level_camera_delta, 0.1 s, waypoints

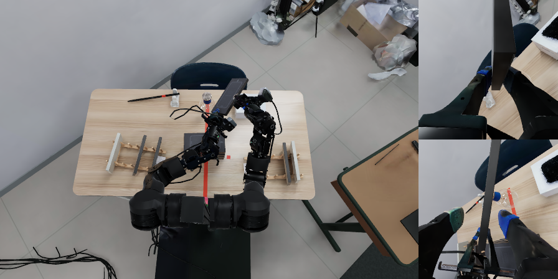R 113 878 476, -35 55 76, 65 73 -22, 45. L 31 948 459, 20 22 95, 60 74 -30, 13. Camera 1210, -1 94 33, 100 1 0

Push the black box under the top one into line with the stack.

R503527473506485488501 L484495490503513514487
